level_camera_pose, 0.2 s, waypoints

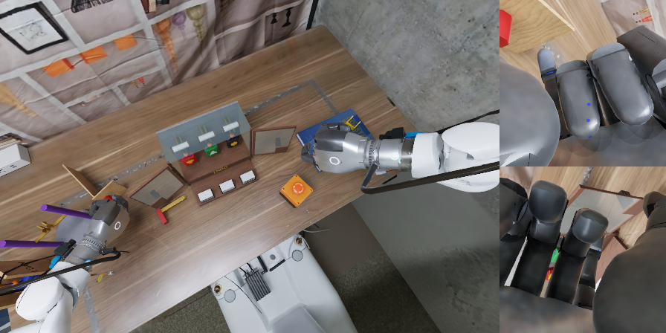R 179 523 245, 1 67 74, 100 1 -1, 41, tips -53 -133 240, -50 -187 240, -11 -127 172, 11 -127 167, 23 -134 139. L -431 685 117, -73 34 59, 63 0 78, 47, tips -76 137 221, -77 197 222, -32 148 128, -13 151 125, 2 166 111. Camera 776, 0 94 33, 100 0 0
R545631311501567574600501499041t500500500i500500500m500500500r500500500l500500500 L392671279427534559563500578047t500500500i500500500m500500500r500500500l500500500

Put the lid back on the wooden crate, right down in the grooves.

R545631311501567574600501499044 L393672280427535559563501578045
